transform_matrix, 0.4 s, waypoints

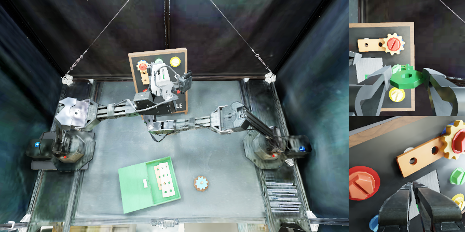R 248 76 208, 100 10 -1, 4 -26 97, 0. L 199 63 363, 86 31 -40, 42 3 91, 40. Camera -286 -20 962, 44 -1 -90, -1 -100 0
right matrix: -0.092 0.039 0.995 0.248 0.962 -0.256 0.099 0.076 0.259 0.966 -0.014 0.208; gripper: 0.000
left matrix: -0.294 0.415 0.861 0.199 0.950 0.027 0.311 0.063 0.105 0.909 -0.403 0.363; gripper: 0.040

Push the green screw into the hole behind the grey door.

right matrix: -0.098 0.038 0.994 0.244 0.959 -0.264 0.105 0.072 0.267 0.964 -0.010 0.219
left matrix: -0.290 0.416 0.862 0.199 0.951 0.025 0.308 0.064 0.106 0.909 -0.403 0.363; gripper: 0.000
